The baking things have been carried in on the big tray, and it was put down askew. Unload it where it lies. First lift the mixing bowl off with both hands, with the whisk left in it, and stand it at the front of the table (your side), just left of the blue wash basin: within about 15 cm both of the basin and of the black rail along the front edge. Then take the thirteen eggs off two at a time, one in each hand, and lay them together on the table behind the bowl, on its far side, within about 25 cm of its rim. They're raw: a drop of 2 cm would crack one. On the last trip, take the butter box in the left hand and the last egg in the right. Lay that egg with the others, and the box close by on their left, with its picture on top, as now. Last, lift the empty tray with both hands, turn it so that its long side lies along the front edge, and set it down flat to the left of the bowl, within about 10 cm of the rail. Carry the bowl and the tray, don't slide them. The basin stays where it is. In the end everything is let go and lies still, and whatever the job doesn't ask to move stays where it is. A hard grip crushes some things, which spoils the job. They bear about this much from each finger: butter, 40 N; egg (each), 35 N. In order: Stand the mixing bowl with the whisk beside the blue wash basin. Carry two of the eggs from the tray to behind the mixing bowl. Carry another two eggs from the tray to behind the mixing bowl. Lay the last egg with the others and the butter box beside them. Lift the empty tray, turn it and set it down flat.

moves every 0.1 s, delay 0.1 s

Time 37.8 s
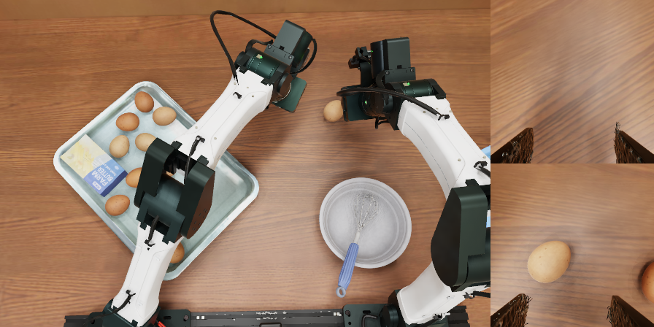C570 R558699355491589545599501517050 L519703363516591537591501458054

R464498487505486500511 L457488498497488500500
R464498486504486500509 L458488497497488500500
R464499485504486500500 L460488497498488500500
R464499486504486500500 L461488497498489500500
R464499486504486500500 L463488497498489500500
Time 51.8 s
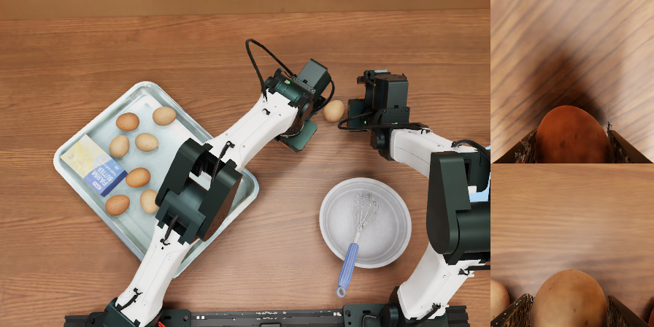C570 R568720363498576565600499504044 L526721344510599513580500440044

R503503496 L501499498
R503501498
R502500499
R502499499
R501499499500500500514 L500499499500500500514
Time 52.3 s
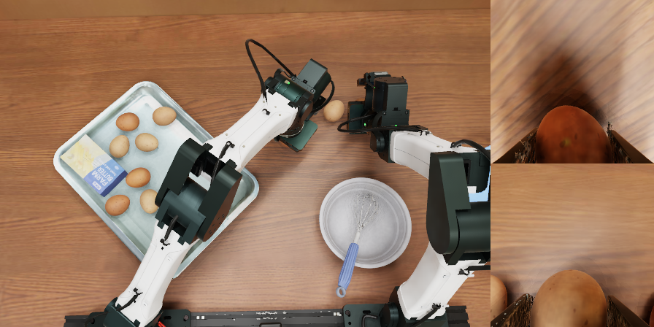C570 R568720363498576565600500504044 L526721344510599514580500440044

R501499499500499500509 L500499499499500500509
L501497500
L502495502
R500498501 L502495502
R501498501 L502495503
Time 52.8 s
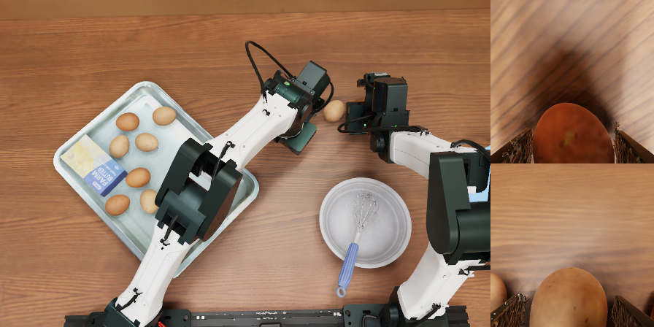C570 R568721362498576565600500504054 L525722344509599513580500440054

R501498501 L502495504
R501488505503500500500 L506489508503500497500
R500478510506500500500 L508484511505500496500
R499460515509499500500 L510472514507500495500
R499443519511499500500 L512460517508500494500
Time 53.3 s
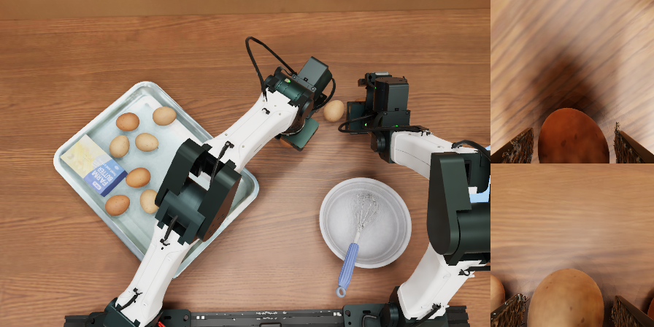C570 R568719363498575566600500503054 L527719346511598515580500440054

R491434515509497500500 L503449508507497495500
R484432511507495500500 L493444497505494496500
R475447505505493500500 L481451485503491497500
R468461502504492500500 L475456481504489497500
R467477499502491500500 L468471475502488498500
